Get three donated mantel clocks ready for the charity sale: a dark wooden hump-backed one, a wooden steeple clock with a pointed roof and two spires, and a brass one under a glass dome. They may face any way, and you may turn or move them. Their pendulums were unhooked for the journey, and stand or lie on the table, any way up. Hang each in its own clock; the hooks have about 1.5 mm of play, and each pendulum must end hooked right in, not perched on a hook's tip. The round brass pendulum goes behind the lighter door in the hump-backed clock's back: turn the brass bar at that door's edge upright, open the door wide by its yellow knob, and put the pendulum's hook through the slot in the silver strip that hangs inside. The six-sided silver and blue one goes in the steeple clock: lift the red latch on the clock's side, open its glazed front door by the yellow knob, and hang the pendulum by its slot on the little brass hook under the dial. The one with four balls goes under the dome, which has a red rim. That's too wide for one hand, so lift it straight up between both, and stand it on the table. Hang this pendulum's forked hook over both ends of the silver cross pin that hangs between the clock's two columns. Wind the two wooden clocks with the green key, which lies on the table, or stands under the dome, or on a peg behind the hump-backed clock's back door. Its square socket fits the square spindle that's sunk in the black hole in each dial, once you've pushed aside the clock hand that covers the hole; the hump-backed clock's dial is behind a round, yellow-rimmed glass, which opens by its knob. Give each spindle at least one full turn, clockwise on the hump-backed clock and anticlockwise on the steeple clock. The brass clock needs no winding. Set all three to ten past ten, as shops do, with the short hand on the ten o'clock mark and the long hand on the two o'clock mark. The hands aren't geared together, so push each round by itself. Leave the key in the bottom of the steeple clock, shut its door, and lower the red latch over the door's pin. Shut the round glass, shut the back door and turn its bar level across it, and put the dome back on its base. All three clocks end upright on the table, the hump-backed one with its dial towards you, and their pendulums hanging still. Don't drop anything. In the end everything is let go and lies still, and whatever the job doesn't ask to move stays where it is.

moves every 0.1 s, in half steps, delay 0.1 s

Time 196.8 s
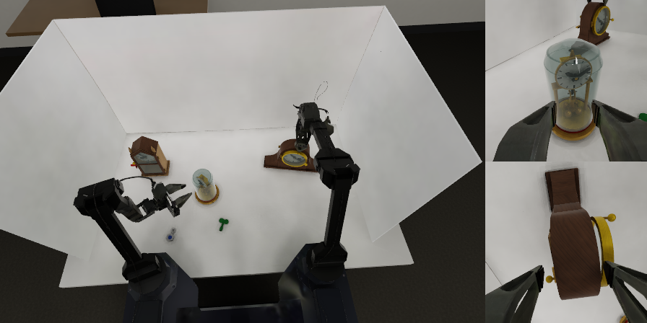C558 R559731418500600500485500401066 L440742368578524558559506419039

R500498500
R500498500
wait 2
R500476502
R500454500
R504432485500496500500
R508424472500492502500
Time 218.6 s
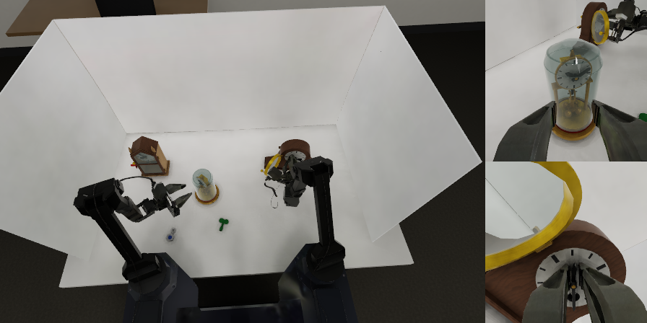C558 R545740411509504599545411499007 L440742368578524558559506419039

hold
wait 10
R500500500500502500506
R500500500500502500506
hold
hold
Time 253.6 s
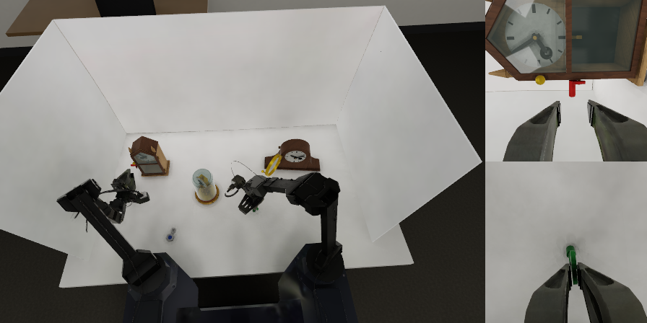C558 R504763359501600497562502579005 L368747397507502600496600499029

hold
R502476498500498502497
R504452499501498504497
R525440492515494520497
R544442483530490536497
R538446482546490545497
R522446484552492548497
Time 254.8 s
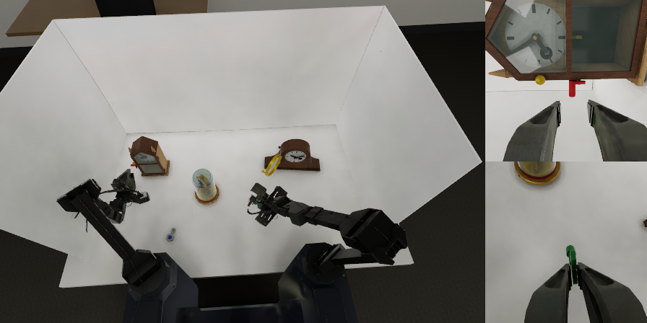C558 R507739355456578545552481583005 L368747397507502600496600499029

R505412534569512525497
R517408542570518517497
R528410546570522509497
R537416553569528499497
R543426556565532489497
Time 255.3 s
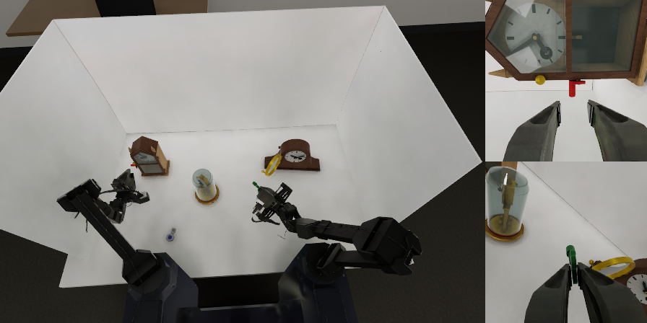C558 R509718363453536581562449559005 L368747397507502600496600499029

R548444559559534476497
R548456561556534469497
R547474565549534464497
R550488569542534461497
R558514572535532454497
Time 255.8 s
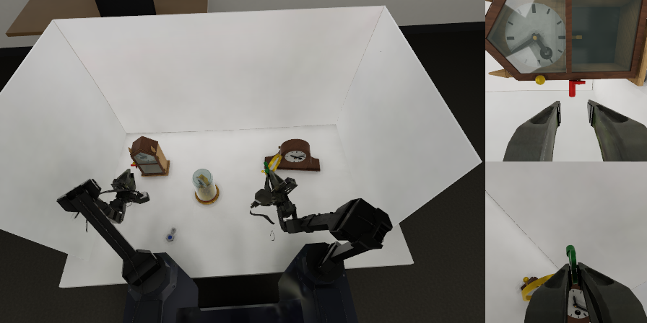C558 R518710375477505597555419517005 L368747397507502600496600499029

R565532575528530449497
R572554571520526450497
R575566565511524454497
R575572553504520461497
R573572541499516468497
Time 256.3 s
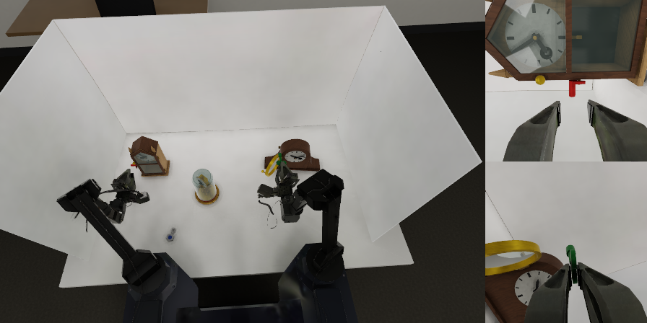C558 R532722390495495600522402496005 L368747397507502600496600499029

R572572529496514474497
R573572523495514479497
R567568515493512483497
R564562510493510485497
R561560504492508487497
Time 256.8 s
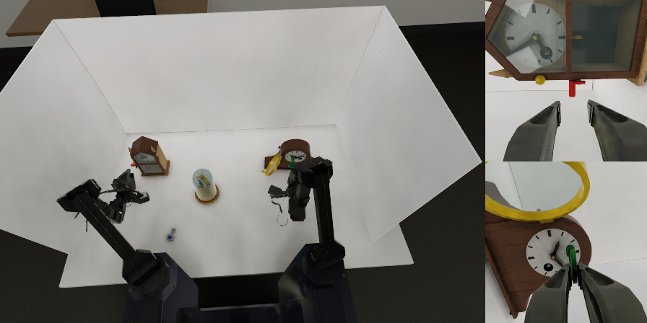C558 R547739396504500600502400500005 L368747397507502600496600499029

R561560500492508489497
R542536499495506495497
R522514498
R506500499
hold
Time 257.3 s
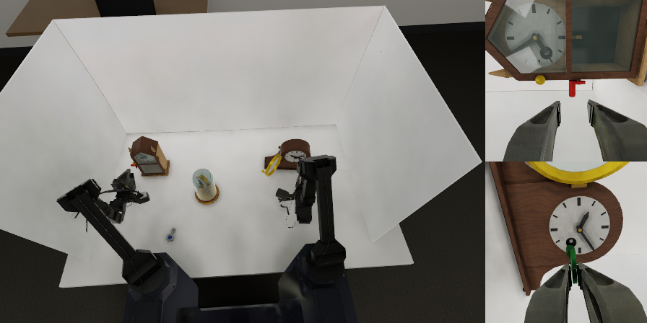C558 R556748396508505600497400505005 L368747397507502600496600499029

R504498501
R504498501
hold
hold
hold
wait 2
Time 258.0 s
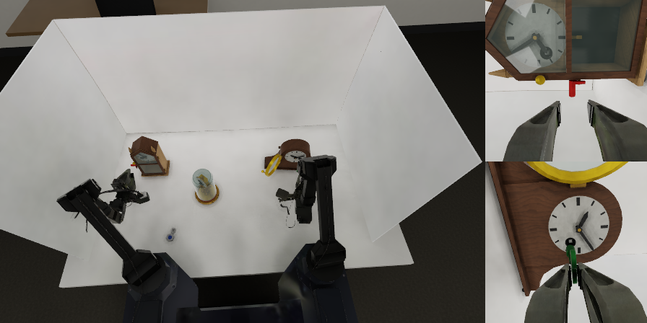C558 R556748396508504600497400504005 L368747397507502600496600499029

hold
R501500506504500499497
R502500512506500497497
R505500515508500497497
R502500514
R504502510
R499500508
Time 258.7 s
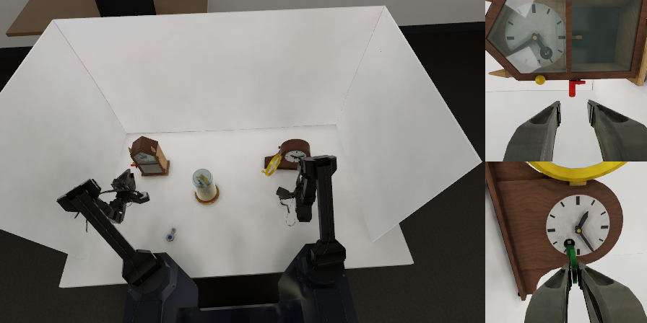C558 R557748399508500600495400500005 L368747397507502600496600499029

R499500506
R501500504
R501500504
R501500506
R499500506
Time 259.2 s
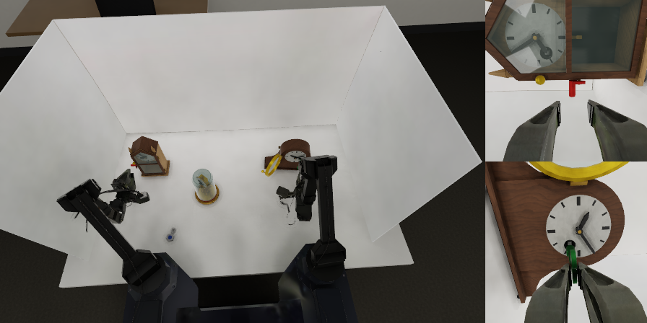C558 R557748400508500600495400500005 L368747397507502600496600499029

R499498506
R501498504
R501498504
R500496502
R498496502
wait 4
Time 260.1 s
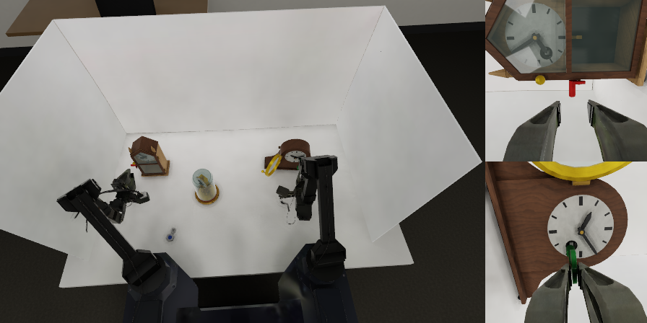C558 R557748400508500600495400501005 L368747397507502600496600499029

hold
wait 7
R497500494
R494500489
R494500489
R495500493
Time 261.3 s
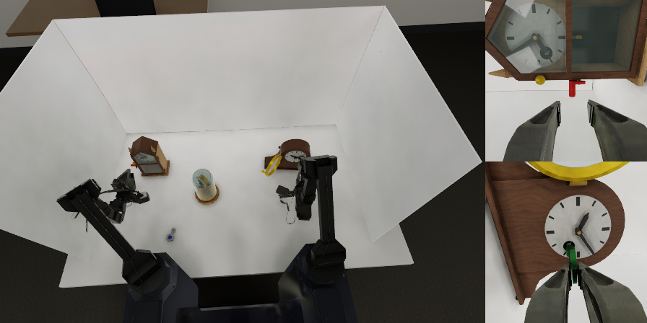C558 R557748400509499600495400500005 L368747397507502600496600499029

R499504494
R499504496
R500504498
hold
R500504500
hold
R500502502
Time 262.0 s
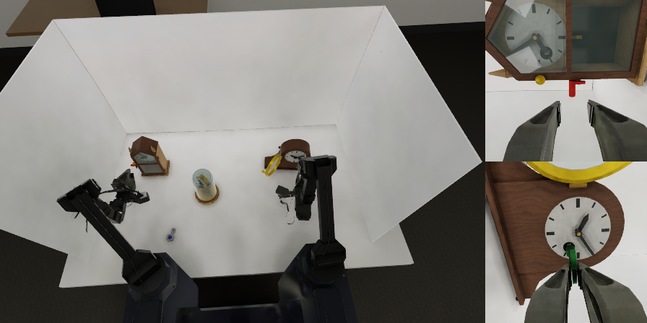C558 R557748400509500600495400500005 L368747397507502600496600499029

hold
hold
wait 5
R502500502
R501502504500498502497
hold
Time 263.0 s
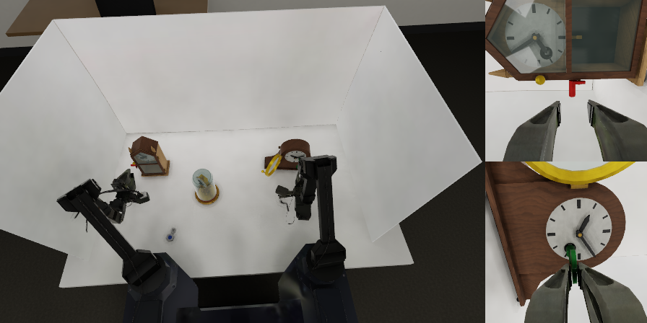C558 R556748401508500600495400500005 L368747397507502600496600499029

R503502504
R503502504
R503502504
R503502504
R503500504
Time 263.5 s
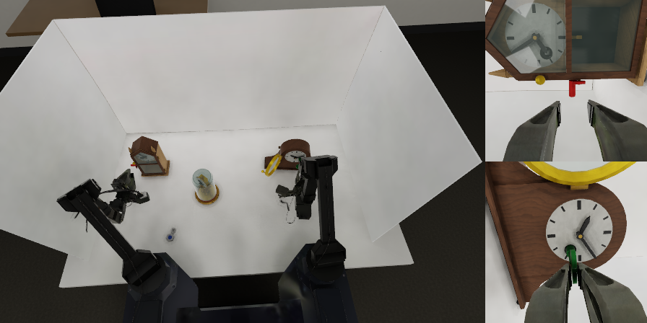C558 R556748401507500600496400500005 L368747397507502600496600499029

hold
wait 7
R500500502
R501500504
R501500504
hold
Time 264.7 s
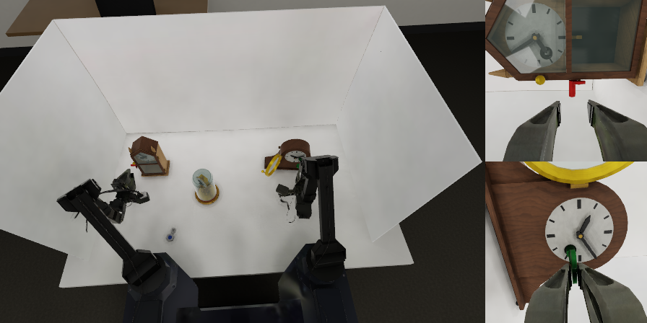C558 R557748402507500600496400500005 L368747397507502600496600499029

R498500502501500504497
R498500502500500510497
R498500502499500504497
R500500502499500494497
R502500502500500486497
R502500502499500484497
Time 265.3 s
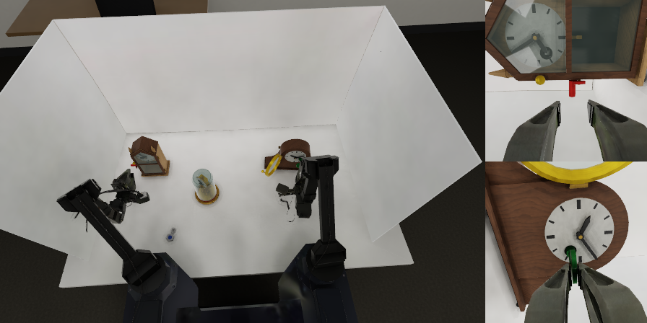C558 R557748403507500600496400501005 L368747397507502600496600499029

R502502502499500496497
R502504502501502508497
R500502502503502516497
R498500502501500518497
R500502502500500500497
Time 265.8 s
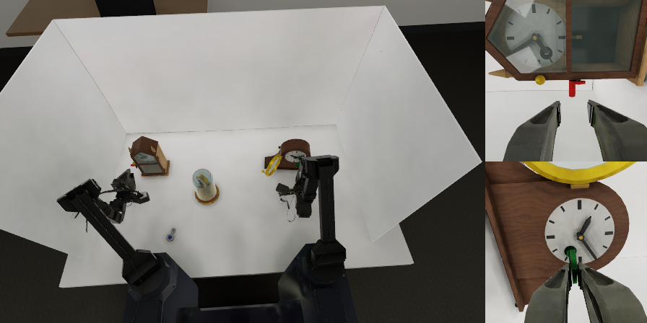C558 R557748403507500600497400500005 L368747397507502600496600499029

R502502502499500482497
R500502502500500488497
R500500502501500504497
R500502500501500508497
hold
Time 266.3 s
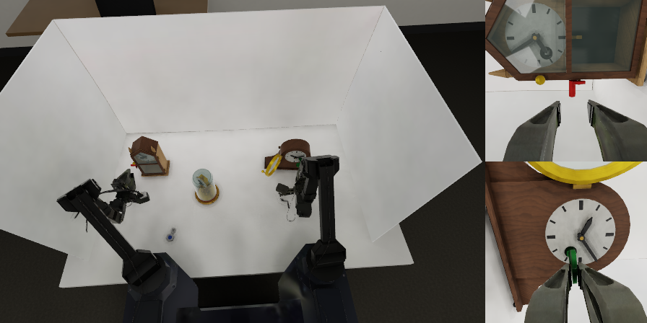C558 R557748403507500600494400501005 L368747397507502600496600499029

hold
hold
R503500504
R505498507
R507500507503502520497
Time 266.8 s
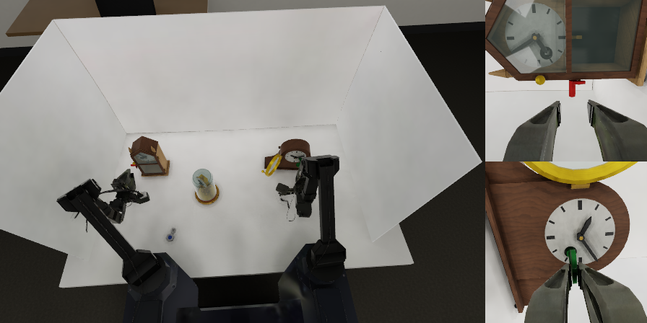C558 R557748404507500600496400500005 L368747397507502600496600499029

R505500505504502540497
R505498503504502552497
R502498502504500552497
R502498502508502572497
R502500502509502592497
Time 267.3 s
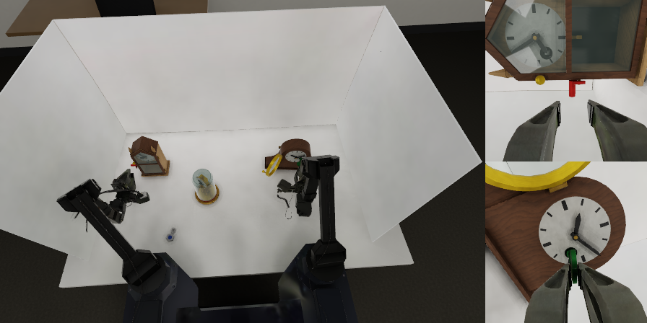C558 R557747404507500600531405498005 L368747397507502600496600499029

R502500502511502604497
R502498502511502606497
R502498502509502606497
R502498502509502606497
R502498502509502606497
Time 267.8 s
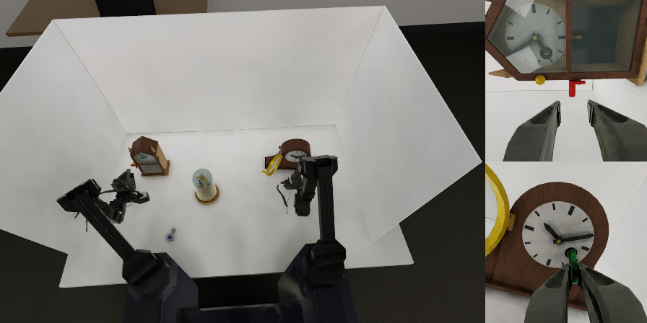C558 R557745404508501600591460493005 L368747397507502600496600499029

R504496501509502604497
R504494501509502604497
R504496499509502604497
R504496497509502604497
R506496497507502604497
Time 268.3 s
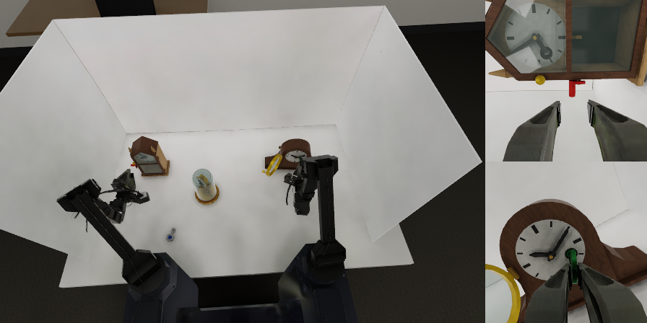C558 R559744405508502600589545492005 L368747397507502600496600499029

R504494497506502602497
R506494497506502602497
R506496497508502602497
R505498495508500602497
R507496495508500602497
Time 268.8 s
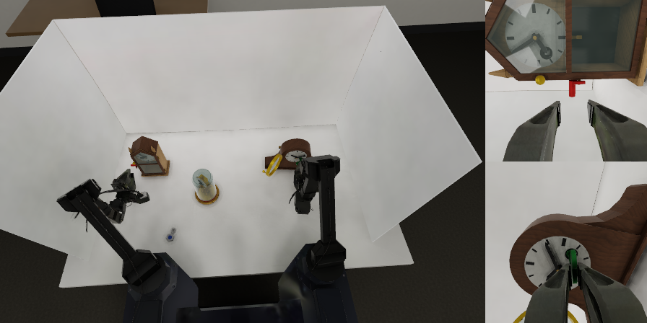C558 R561745405508503600522597495005 L368747397507502600496600499029

R505496495506500602497
R505498495506500602497
R507498495506500602497
R505498495504500562497
R505500495499502520497
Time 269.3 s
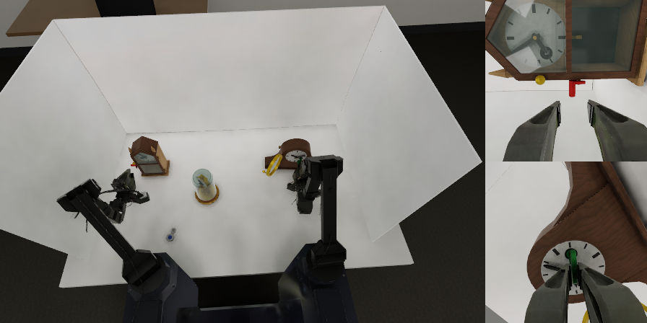C558 R562747405506503600442582501005 L368747397507502600496600499029

R505500495
R505502493
R505502493
R505502493
R505502495
R505502495
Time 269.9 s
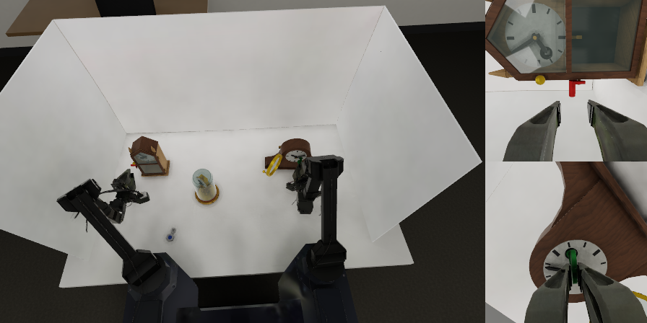C558 R562747405506503600438578501005 L368747397507502600496600499029

R504502497
R504502497
R504502499
R504502499
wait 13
R502502500500500500527
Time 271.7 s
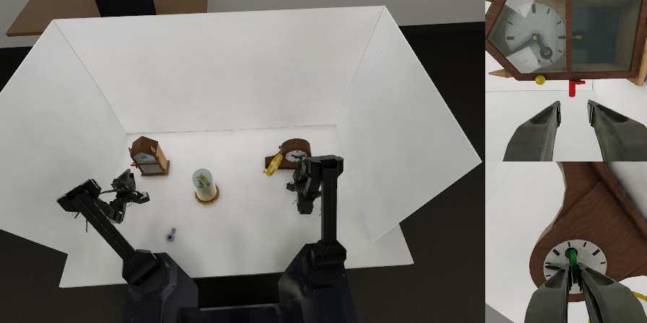C558 R562747405506503600439579501005 L368747397507502600496600499029

R502500500500500500527
R492500501500496500519
R480500499500492500500
R478500500500492500500
R482498501
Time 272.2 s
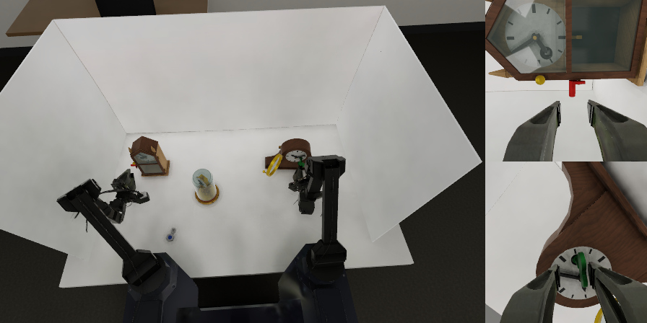C558 R565747404509504600439579502030 L368747397507502600496600499029

R488500500
R494500503497498456528
R497502507494500412528
R499502506492500386516
R501502506491502382500
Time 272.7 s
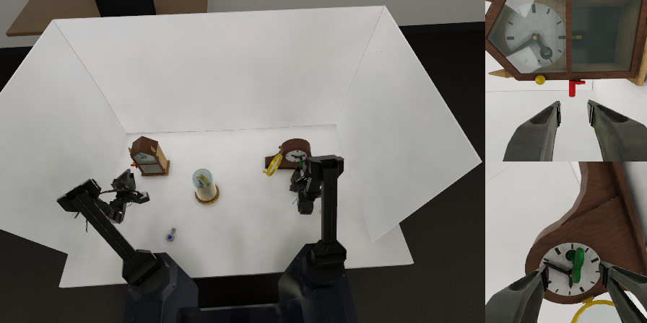C558 R563746404507504600471596498056 L368747397507502600496600499029

R503500506491502382500
R501500506491502382500
R503500508491502382500
R503500508491502382500
R503500508491500384500
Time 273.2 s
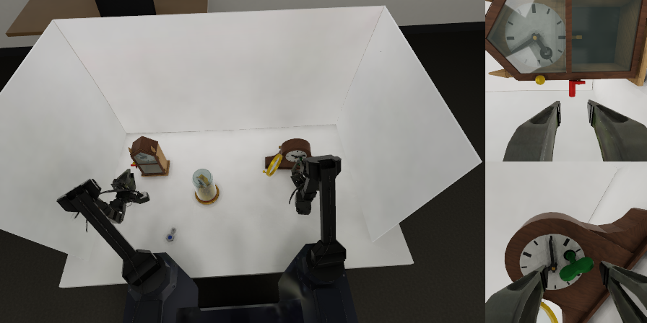C558 R561744404509504599563577491057 L368747397507502600496600499029

R503498508493500384500
R505498505493500384500
R503498506493500384500
R503498506493502382486
R503496508493502382486
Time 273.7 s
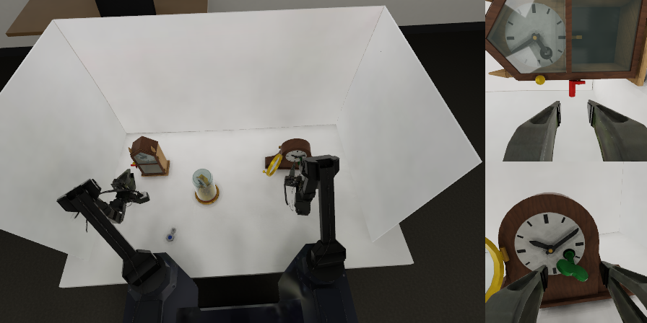C558 R559744405509503600599489491054 L368747397507502600496600499029

R503496508493500384477
R501496508494500386484
R503496508497500430463
R505498507500502476471
R507498507502502500485
